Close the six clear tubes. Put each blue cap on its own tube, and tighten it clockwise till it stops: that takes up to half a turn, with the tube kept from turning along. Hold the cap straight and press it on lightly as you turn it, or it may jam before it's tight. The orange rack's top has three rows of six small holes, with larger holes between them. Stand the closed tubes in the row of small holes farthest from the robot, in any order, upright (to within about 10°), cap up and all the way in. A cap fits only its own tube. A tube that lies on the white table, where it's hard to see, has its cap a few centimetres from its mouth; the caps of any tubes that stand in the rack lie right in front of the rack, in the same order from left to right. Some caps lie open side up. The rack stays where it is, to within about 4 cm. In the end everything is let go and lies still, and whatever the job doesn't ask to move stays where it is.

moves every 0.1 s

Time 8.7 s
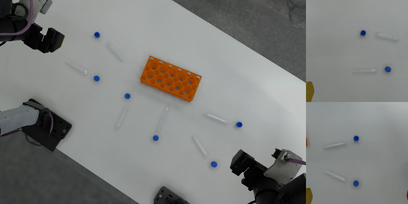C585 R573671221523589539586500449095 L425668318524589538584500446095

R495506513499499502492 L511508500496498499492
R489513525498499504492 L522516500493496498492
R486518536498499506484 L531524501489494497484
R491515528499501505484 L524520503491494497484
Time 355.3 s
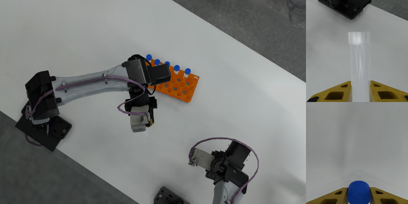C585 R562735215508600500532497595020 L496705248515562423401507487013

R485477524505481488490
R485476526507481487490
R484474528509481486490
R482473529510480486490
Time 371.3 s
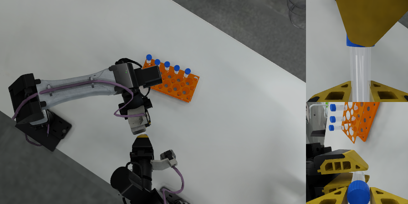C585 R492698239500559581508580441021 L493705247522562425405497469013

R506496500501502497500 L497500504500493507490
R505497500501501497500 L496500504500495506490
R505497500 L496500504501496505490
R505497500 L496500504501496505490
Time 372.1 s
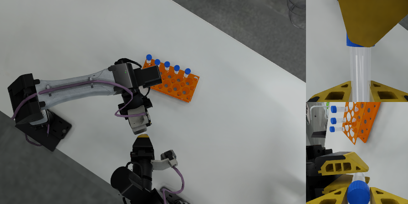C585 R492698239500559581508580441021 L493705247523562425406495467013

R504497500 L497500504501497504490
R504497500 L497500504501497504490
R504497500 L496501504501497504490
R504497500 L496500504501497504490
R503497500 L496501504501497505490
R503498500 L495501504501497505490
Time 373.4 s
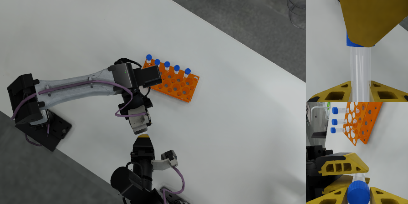C585 R493697239501559581509581441021 L494705247523562425406495466013

R502499499 L495502502501499504490
R502499499 L495502502501499504490
R502499499 L495503502501499504490
R502499499 L495503502502499504490
L495503502502499504490
L495503502501499504490
L495503502501499504490
L495503502502499504490
L495503502502499504490
R501500500500501500490 L495503502502499504535
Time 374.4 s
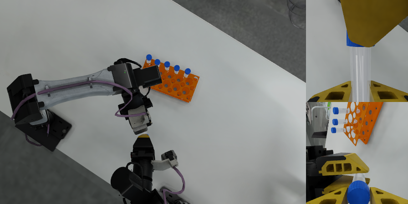C585 R493697239502558581509581442021 L494705247524562425406494466017

L495503502502499504535
L495503502502499503525
R496499501 L497503503
R494499501500499504490 L498504504
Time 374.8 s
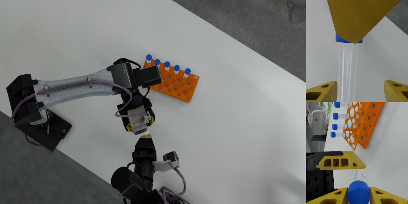C585 R495697239505559581511580441020 L493704247523562425407492465046

R494499502500499504490 L498505504
R494499502500499504490 L498505503
R494499502500499504490 L498505503
R494499502500499504490 L498505503
R494499502500499504490 L498505503
R494499501500499504490 L498505503
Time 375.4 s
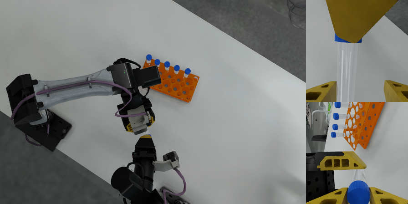C585 R495697239505558581511580441020 L493704247523562425407492465046

R494500501500498504490 L498505503
R494500501500498503490 L499504503
R494500501500498503490 L497496513
R495500501 L495488522
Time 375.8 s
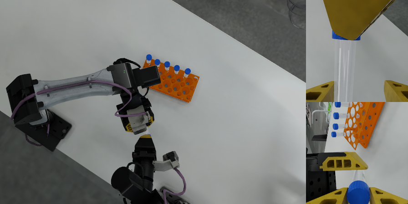C585 R495697239504558581510581442020 L492704247522562425407491465046

R495501501 L494483534503498500500
R495501500 L493483539502497500500
R500496508497496496490 L491492542502494502500
R505491515493494489490 L491500543501492503500
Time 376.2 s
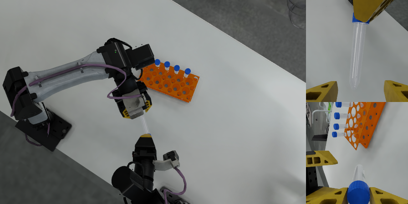C585 R495695241505559581510580441020 L490697260530562427410493458046

R505492516493493488490 L493505534501494503500
R507495517489489483490 L497506521501497503500
R511499517485486480490 L500507509
R517496522483484478490 L501508504501502502500
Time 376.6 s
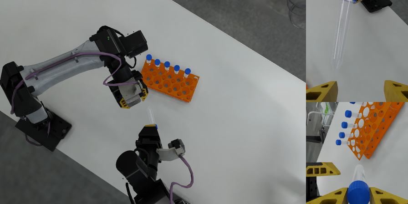C585 R501690248511563577524573436020 L489696267534562429413493452046

R518495522482482477490 L502509503501502502500
R521497520481479477490 L502509503501502502500
R522498519479478478490 L503509503501502502500
R525500519479477480490 L503509504501502502500
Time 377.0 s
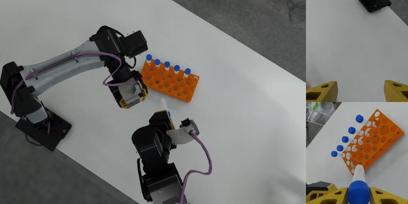C585 R509686256516570570542559431020 L488696266533562429412493452046

R525501518478476481490 L503509504
R514506510482480487490 L503509504
R513508512482479488490 L503510504
R516509515482478489490 L503510504
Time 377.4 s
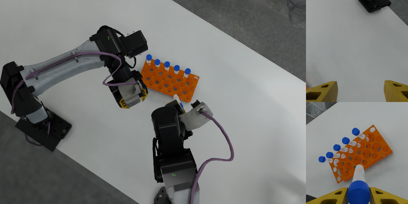C585 R520683262518578560562538431020 L488696266533562429412493453046

R513508515485482491490 L503510504
R517511518485482492490 L503510504
R517514519483480492490 L503510504
R513512519485481494490 L502508503
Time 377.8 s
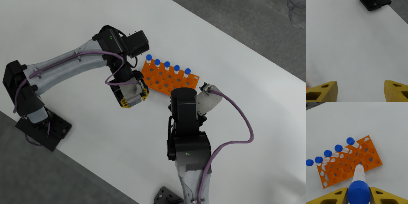C585 R528682268519583553572525436020 L489697267532562429412492453046

R519516520485481494490 L500505501
R520518517484479495490
R520517518486480496490
R523520518486480497490
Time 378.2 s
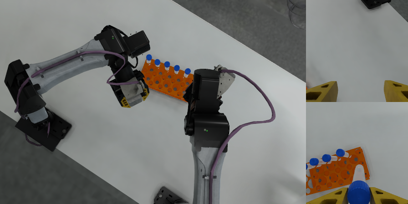C585 R539684276518588544583511445020 L489698267531563429412491454046

R523524516485479498490
R523523516486479499490
R518528520487479499490
R511533522487479500490
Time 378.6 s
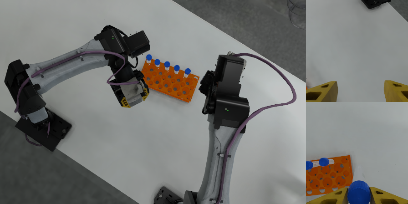C585 R550688281517591538589502455020 L489698267531563429412491454046

R500528517490483502490
R488528514492487503490
R480525511494491503490
R478522513496493503490
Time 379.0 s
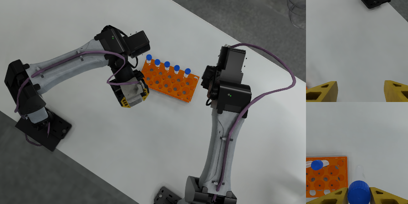C585 R551694286514593533594498466020 L489698267531563429412491454046

R478522515497494503490
R480520513497495504490
R484520511498496504490
R487519509498497503490
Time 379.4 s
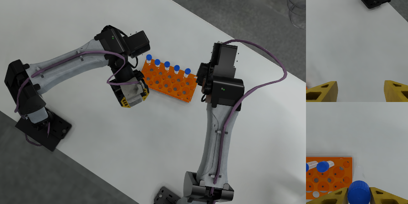C585 R548697288513594532595498469020 L489698267531563429412491454046

R487520507499497503490
R486523507498497503490
R486524506498497503490
R487520507499498503490
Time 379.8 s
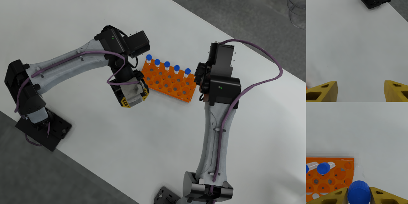C585 R547700289513594531595498470020 L489698267531563429412491454046

R488519506499498503490
R489516505499498503490
R489514504499498503490
R490512503498498503490
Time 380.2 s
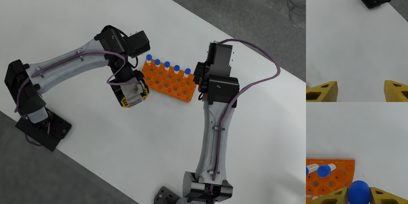C585 R547701290512594532595498470020 L489698267531563429412491454046

R489513502498498503490
R489512502498498503490
R489513502498498503490
R490512502498498503490
R490513502498498503490
R490512502498498503490
R490513502498498503490
R490512502498498503490
R490512502498498503490
R490512502498498503490
R489513502498498503490
R489514502498498504490
R489514502498498504490
R491513502498499503490
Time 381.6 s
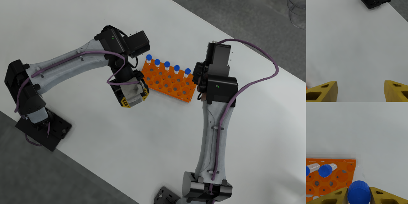C585 R546701290512594532596498470020 L489698267531563429412491454046

R492512502498499503490
R492512501498499503490
R492512501498499503490
R492512501498499503490
R492512502498499503490
R492511502498499503490
R492511502498499503490
R492511502498499503490
R492511501498499503490
R492511501498499503490
R493511501498499503490
R495511501498499503490
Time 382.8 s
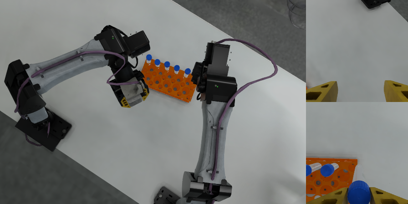C585 R545701290511594532596498471020 L489698267531563429412491454046

R495511501498500502490
R496511501
R496511501
R496511501498499502490
R495511501498499502490
R495511501498499502490
R496511501
R496511501
R496511501
R493513502496500502490
R491516502495500503490
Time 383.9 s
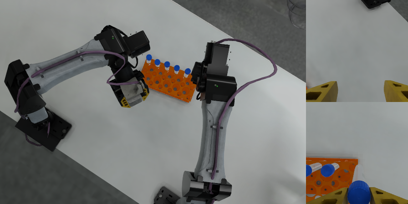C585 R545703290511594531596498471020 L489698267531563429412491454046

R491514502496500503490
R492509500496500503490
R493504500498500502490
R494503500
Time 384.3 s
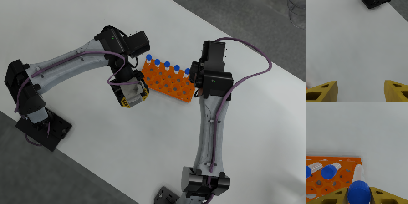C585 R543706291510596528596499471020 L489698267531563429412491454046

R494506499
R494509499498500502490
R496509499498500502490
R496508499
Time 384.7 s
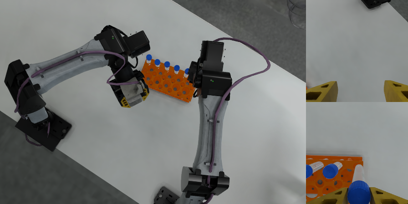C585 R543706291509596527596499471020 L489698267531563429412491454046

R497507500
R497507500
R497507500
R497507500
R497507500
R497507500
R497507500
R497506500
R498504499
R498503499
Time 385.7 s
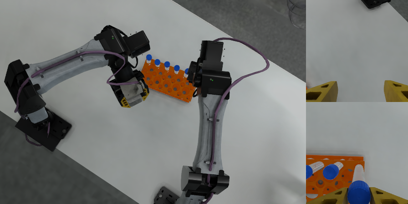C585 R542708291508596527596500471020 L489698267531563429412491454046

R498502499
R498501499
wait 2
R499505500
R499509500
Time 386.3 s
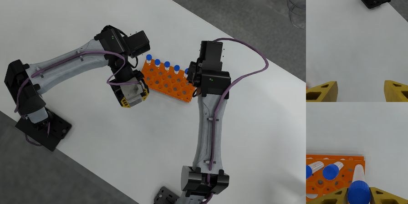C585 R542709291508596526596500471020 L489698267531563429412491454046

R499512500
R499511500
R500510502
R500509501
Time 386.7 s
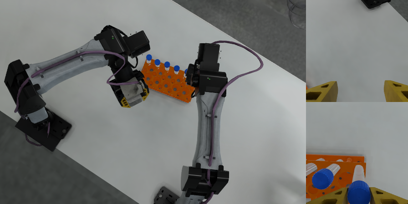C585 R542716290508597523596499471020 L489698267531563429412491454046

R500501502
R500498502503500500490
R500495503504500500490
R500498502503500500490
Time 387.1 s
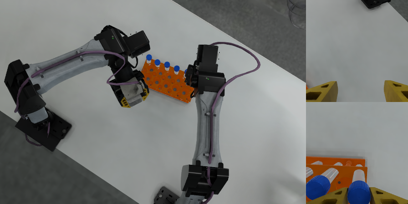C585 R542720290508597523596499471020 L489698267531563429412491454046

R500497501
R500496501503500499490
R500498500
R500501499
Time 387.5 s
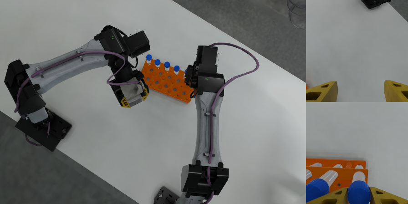C585 R542720291508597525596500471020 L489698267531563429412491454046

hold
hold
hold
hold
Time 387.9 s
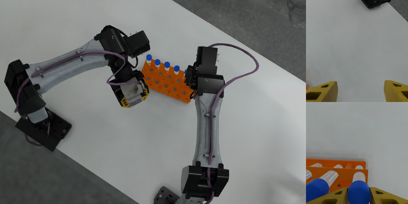C585 R542720291508596526596500471020 L489698267531563429412491454046

hold
R499500499500500500514
R499500500500500500512
R499500499500500500509
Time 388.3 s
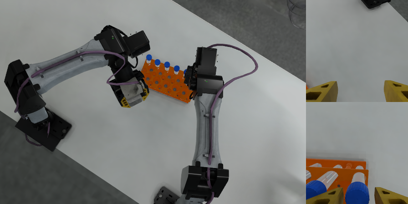C585 R541721290508596526596500471031 L489698267531563429412491454046

R500497500
R500497500
R500496499
R500487499
R500476500
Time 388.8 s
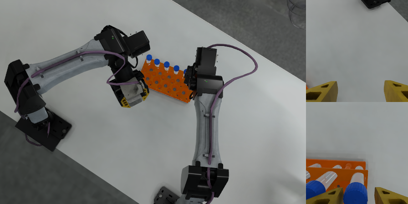C585 R541721290508596526596500471031 L489698267531563429412491454046

R500467499
R501460501
R500459492
R499460483497500501500
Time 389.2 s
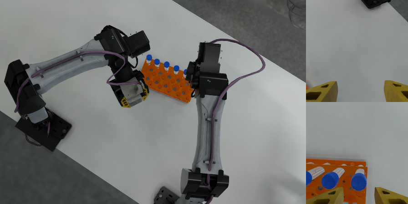C585 R541709292508595529596501472031 L489698267531563429412491454046

R498467469496500501500
R497468461497500500500
R497467458
R497465461
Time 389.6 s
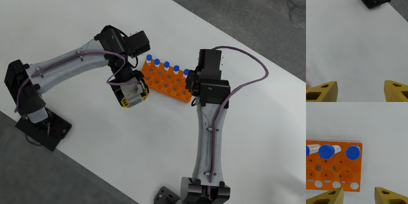C585 R540705282508597524596499472031 L489698267531563429412491454046

R498468469
R499477473
R499482479
R499484483
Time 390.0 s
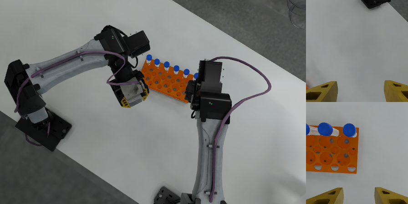C585 R539701275508597524596499472031 L489698267531563429412491454046

R500483487
R500481488503501500500
R500481488504501500500
R500481488504501500500
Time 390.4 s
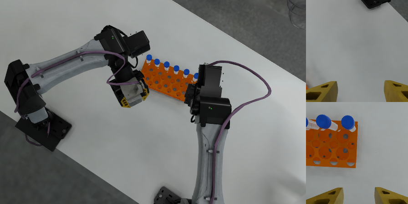C585 R539701271507597523596499472031 L489698267531563429412491454046

R500482487503500500500
R501482492504500500500
R501483495503500500500
R501485496503500500500
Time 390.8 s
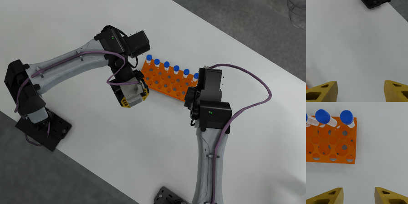C585 R539700269507597523596500471031 L489698267531563429412491454046

R501485496503500499500
R502485496503500499500
R502485496503500500500
R501485496503500500500
R501485496503500500500
R501485496503500500500
R501485496503500499500
R502485496503500499500
R502485496503500499500
R501485496503500500500
R501485496503500500500
R501485496503500500500
R501485496503500500500
R501485496503500500500
R501486497
R502490497
R502493498
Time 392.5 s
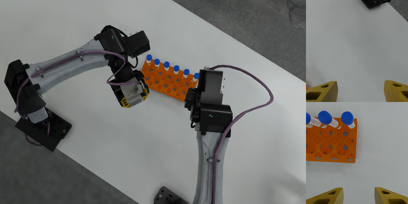C585 R539698269508596525596500472031 L489698267531563429412491454046

R502494499
R502494499
R502494499
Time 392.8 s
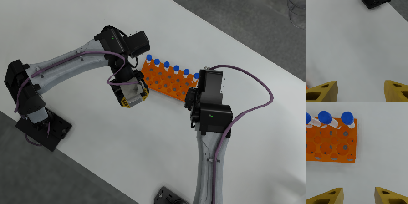C585 R539698269508596525596500472031 L489698267531563429412491454046

done
